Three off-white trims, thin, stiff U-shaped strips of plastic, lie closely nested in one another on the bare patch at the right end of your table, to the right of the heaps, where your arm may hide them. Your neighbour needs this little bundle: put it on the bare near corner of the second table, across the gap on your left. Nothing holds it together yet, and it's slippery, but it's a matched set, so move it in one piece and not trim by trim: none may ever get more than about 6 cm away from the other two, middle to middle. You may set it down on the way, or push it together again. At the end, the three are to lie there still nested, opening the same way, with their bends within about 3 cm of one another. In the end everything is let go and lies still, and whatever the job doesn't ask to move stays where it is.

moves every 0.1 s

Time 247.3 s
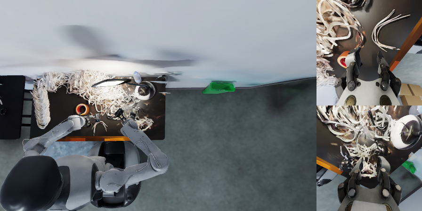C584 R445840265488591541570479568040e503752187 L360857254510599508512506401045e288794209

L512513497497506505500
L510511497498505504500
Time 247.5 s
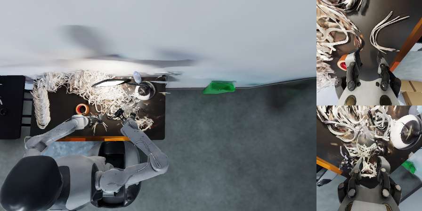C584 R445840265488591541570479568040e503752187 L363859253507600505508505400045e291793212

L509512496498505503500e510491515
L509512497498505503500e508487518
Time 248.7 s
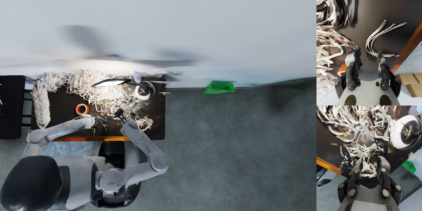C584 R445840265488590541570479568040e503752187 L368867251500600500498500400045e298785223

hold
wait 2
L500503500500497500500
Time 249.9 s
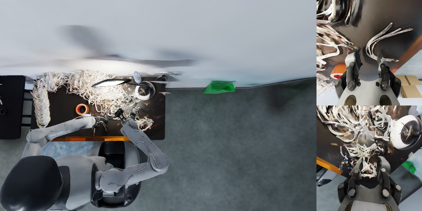C584 R445840265488590541570479568040e503752187 L368871251501600500510500400045e299783224

L499507499e502493505
L499506501
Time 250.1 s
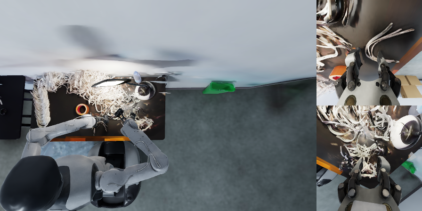C584 R445840265488590541570479568040e503752187 L368873251500600500509500400045e299782225

L500506500
L500506500
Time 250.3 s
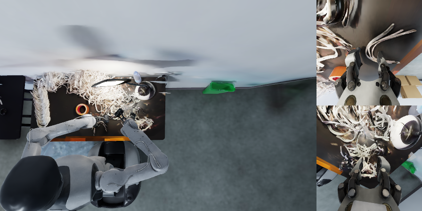C584 R445840265488590541570479568040e503752187 L368873251500600500510500400045e300782225

L499507499
L499507499
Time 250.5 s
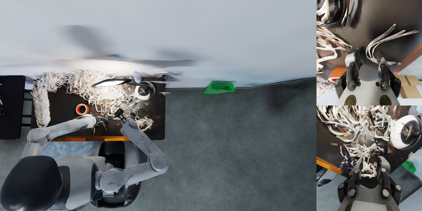C584 R445840265488590541570479568040e503752187 L368875252500600500510500400045e300782225

L500507498e502497503
L500500500
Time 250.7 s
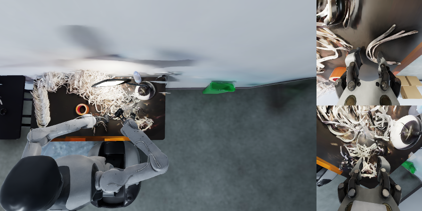C584 R445840265488590541570479568040e503752187 L368874252500600500510500400045e300782225

L500500500
hold
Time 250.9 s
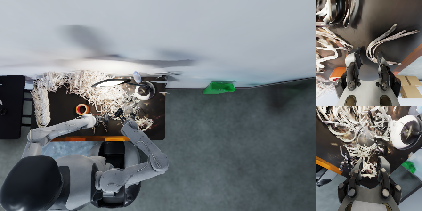C584 R445840265488590541570479568040e503752187 L368874252500600500510500400045e300782225

hold
hold
L501499499500500500492
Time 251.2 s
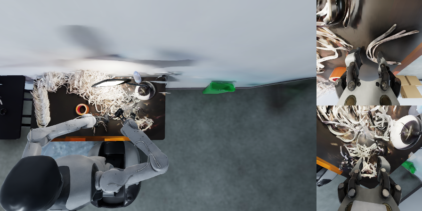C584 R445840265488590541570479568040e503752187 L368874252500600500510500400044e300782225

L501500499500500500492
L501500500500500500484
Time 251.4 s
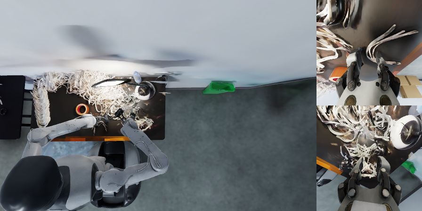C584 R445840265488590541570479568040e503752187 L368874252500600500510500400036e300782225

L500500500500500500484
L499500500500500500484
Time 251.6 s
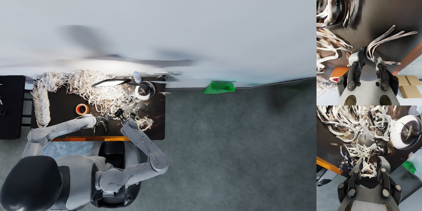C584 R445840265488590541570479568040e503752187 L368874252500600500509500400027e300783225

L499500500500500500484
L499500500500500500486
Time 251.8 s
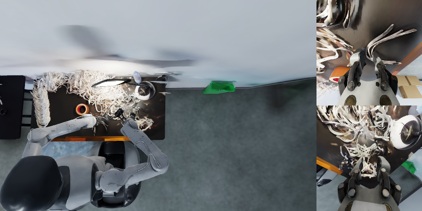C584 R445840265488590541570479568040e503752187 L368874252500600500509500400020e300782225

L499500500500500500487
L499500500500500500488
